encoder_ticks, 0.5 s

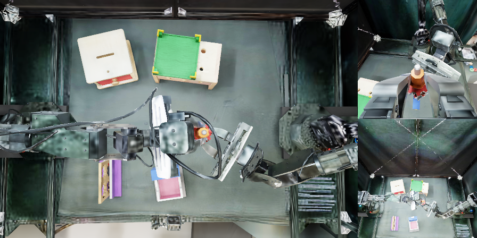R joints 26 -12 47 -110 62 130, -1 -59 277, 50 87 -3, -87 50 0, 17. L joints -3 -2 -5 11 39 -15, -2 -56 373, 7 -85 -52, -100 -9 2, 20. Camera -2 2 884, 6 -2 -100, 0 -100 2
2338,1906,2577,798,2752,3525,17,2013,2027,1989,2175,2491,1879,20

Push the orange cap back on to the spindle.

2338,1906,2577,798,2753,3525,0,2012,2029,2025,2183,2465,1868,0
